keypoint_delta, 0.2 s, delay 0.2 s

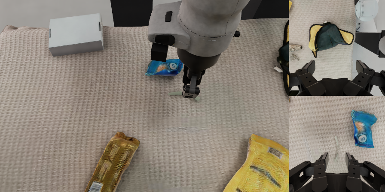R 95 483 276, 0 100 0, 17 0 98, 36. L 447 240 409, 0 100 -1, 0 1 100, 85. Camera 549, 0 89 45, 100 0 0

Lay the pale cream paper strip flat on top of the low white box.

R500535503500500505499500496
